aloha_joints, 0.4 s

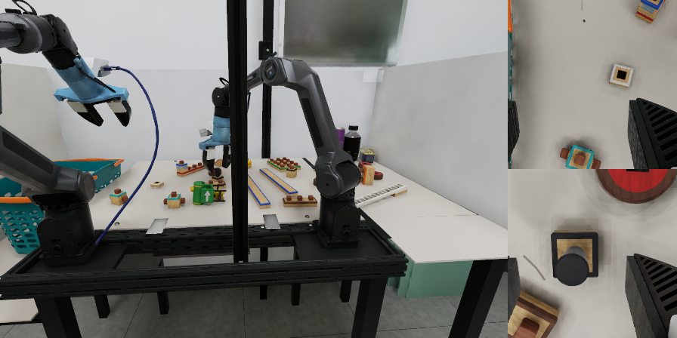R joints 37 118 -94 1 59 -8, 359 -1 54, 14 14 -98, 70 -71 0, 58. L joints 4 42 -49 -10 61 13, 219 271 235, 66 -8 -75, -10 -99 1, 59. Camera -494 -54 318, 95 -8 -31, -9 -100 0
[0.070, 0.729, -0.857, -0.176, 1.071, 0.228, 0.62, 0.649, 2.064, -1.646, 0.024, 1.031, -0.132, 0.61]

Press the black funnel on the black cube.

[0.070, 0.729, -0.858, -0.172, 1.072, 0.225, 0.62, 0.648, 2.084, -1.626, 0.026, 0.988, -0.136, 0.62]
